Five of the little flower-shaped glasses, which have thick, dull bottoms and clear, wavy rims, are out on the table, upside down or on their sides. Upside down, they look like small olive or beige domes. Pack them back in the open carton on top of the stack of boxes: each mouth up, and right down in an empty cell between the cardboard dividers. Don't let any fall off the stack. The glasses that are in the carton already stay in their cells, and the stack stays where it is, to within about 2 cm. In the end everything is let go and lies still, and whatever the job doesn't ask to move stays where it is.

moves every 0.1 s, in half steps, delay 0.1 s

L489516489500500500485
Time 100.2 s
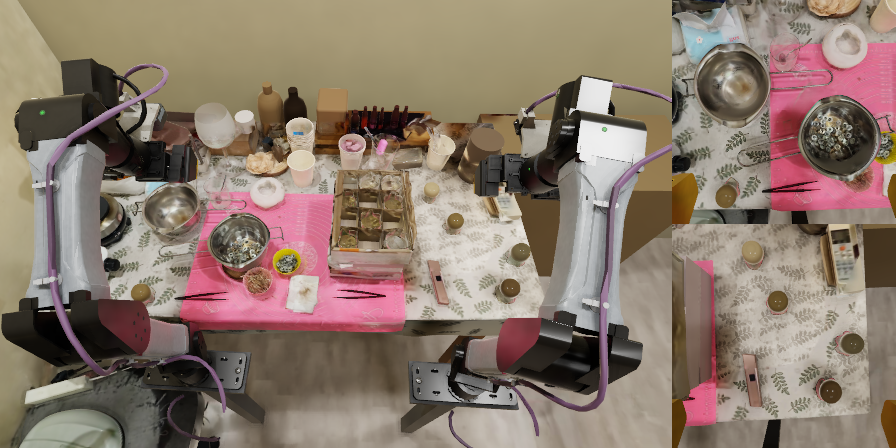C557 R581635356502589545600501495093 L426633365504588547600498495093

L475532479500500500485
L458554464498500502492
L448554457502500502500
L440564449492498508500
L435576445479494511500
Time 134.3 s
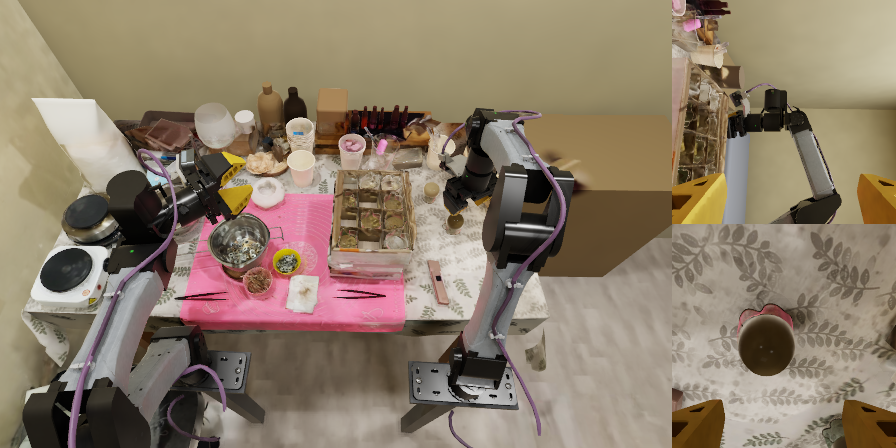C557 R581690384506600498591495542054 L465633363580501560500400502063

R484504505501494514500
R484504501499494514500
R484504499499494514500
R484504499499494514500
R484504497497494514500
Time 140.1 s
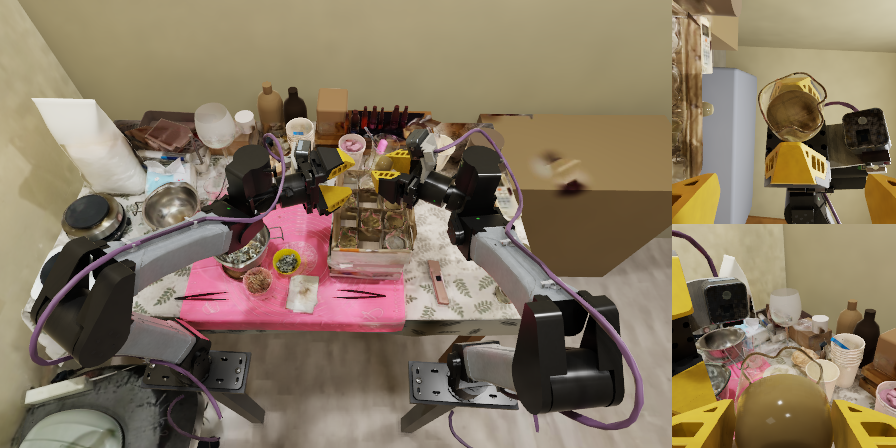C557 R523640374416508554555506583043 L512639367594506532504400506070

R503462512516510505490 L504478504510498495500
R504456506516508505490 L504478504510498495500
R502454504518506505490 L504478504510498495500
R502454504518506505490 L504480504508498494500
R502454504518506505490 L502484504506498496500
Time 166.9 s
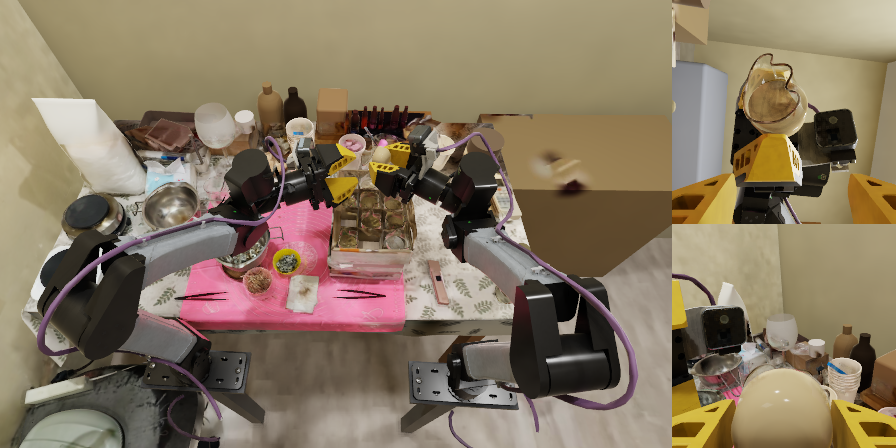C557 R523636377418496556556507582042 L514634368594494533489401511053

R506466494514504501490 L496490500
R504470496512504501490 L496490498
R504478498510502500490 L496490498
R504478498510502500490 L496490500
R502478498510502500490 L496490498
R502478498510502500490 L496490498
R502478498510502500490 L494490500
R504478498510502500490 L514492509502498500516
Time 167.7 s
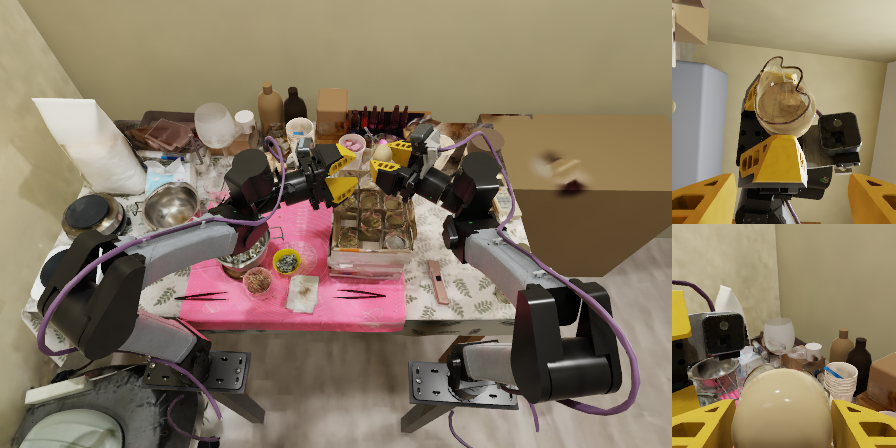C557 R523635376418495557557505582042 L514634368594494533489401511053

R504478498510502500490 L531494518502498500516
R502480498510502500490 L543494530500498500509
R502480498510502500490 L546490538
R502480498510502500490 L540480538504496496500
R502482498508502500490 L527476527506496496500
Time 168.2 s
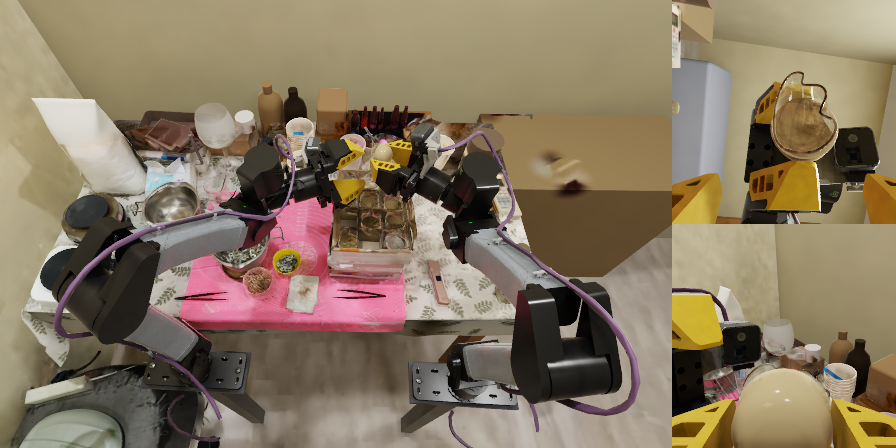C557 R523634376418494558557505582042 L519636371594496532491401513068

R502482496508502500490 L525476525506496496500
R502482496508502500490 L523476523506496496500
R502482496508500500490 L525478525506496496500
R502484498508500500490 L525480523504496496500
R502484498508500500490 L525480523504498496500
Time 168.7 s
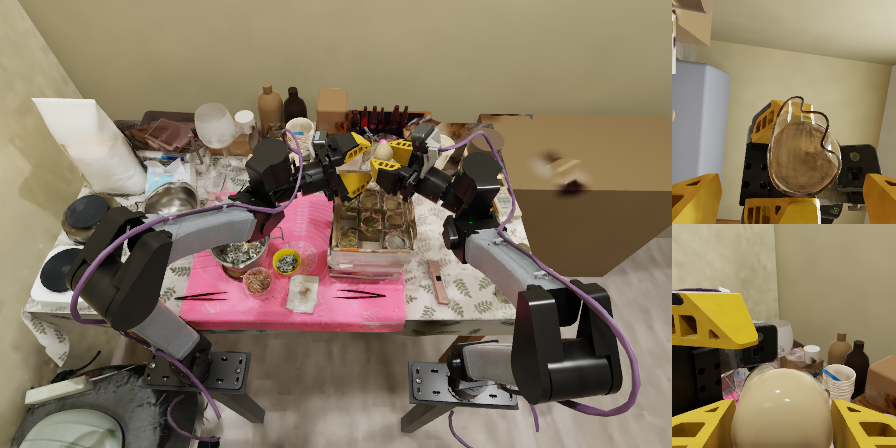C557 R523634376419494558558504582042 L521636374594495533491401513068

R502486498508500500490 L525478523504498496500
R502486498506500500490 L523478521504498496500
R502486498506500500490 L517480515504498496500
R502488498506500500490 L515482511504498498500
R502488498506500500490 L514482509
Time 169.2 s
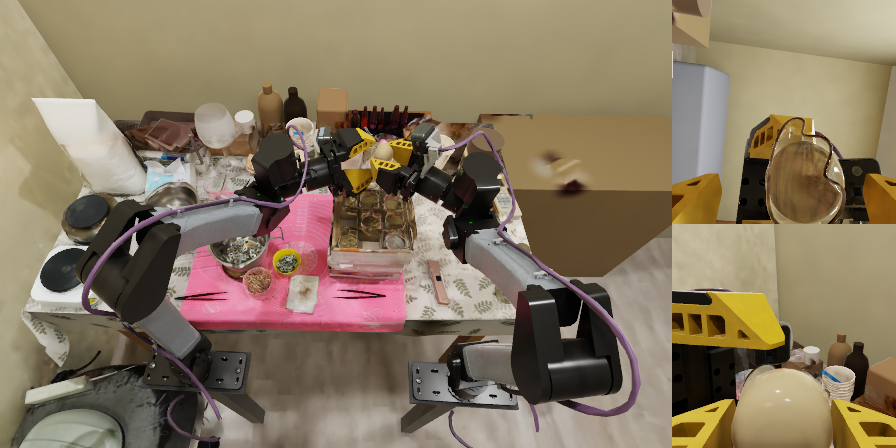C557 R523634376419494558558504582042 L523636376594495533490401513068

R502488498506500500490 L514482509
R502488498506500500490 L514484509
R502488498506500500490 L514484509
R502488498 L514484509
R500490498 L514484509
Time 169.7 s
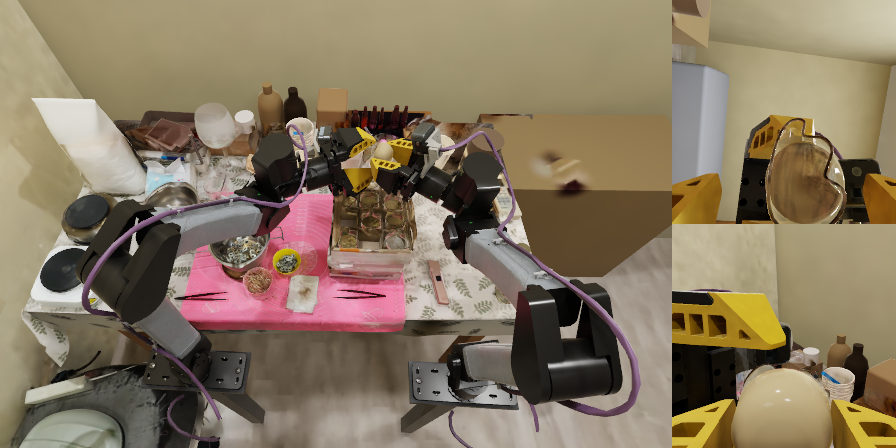C557 R523633376419493558558503582042 L523635376594495533490401512068

R500492498 L514484509
R502492498 L514484509
R502494498 L510490508
R502494498 L508496508
R500494498 L508498508
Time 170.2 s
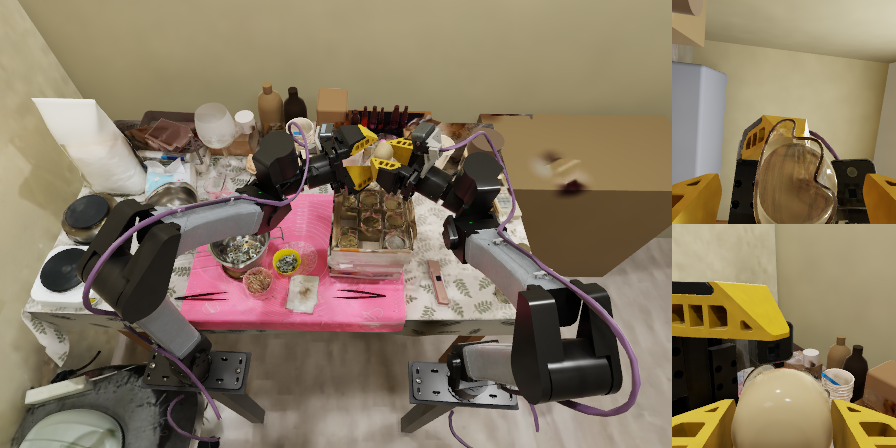C557 R523633376419492558558503582042 L524634376594494532489401511068

R502494498 L508498508
R502494498 L508498508
R500494498 L508498508
R500494498 L508498508
R502494498 L506498506
R502494498 L502498504
R500494498
R500494498
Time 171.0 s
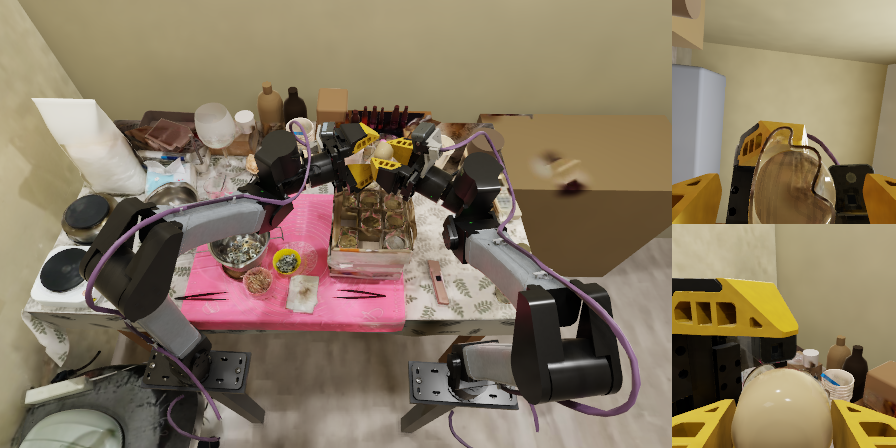C557 R523633376419492558558503582042 L524633377594493533489401511068

R500494498
R500494498 L500502502500498500460
R502494498 L500502502500498500460
R500494498 L500502500500500500460
R500496500 L500502500500500500460
